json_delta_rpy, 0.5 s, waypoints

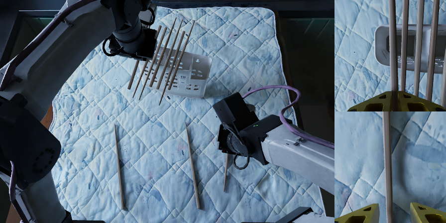R 238 -163 24, 33 -4 -94, -18 -98 -2, 28. L 402 82 195, 32 -4 -95, -21 -98 -3, 5. Camera -1 0 698, 44 2 -90, 1 -100 -2

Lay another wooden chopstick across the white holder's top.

{"right": {"position": {"x": 6.4, "y": 3.9, "z": -11.8}, "rotation": {"roll": -0.9, "pitch": 1.6, "yaw": 0.5}, "grip": 0.30}, "left": {"position": {"x": 43.6, "y": -4.5, "z": -24.9}, "rotation": {"roll": -0.6, "pitch": 1.6, "yaw": -2.8}, "grip": 0.03}}
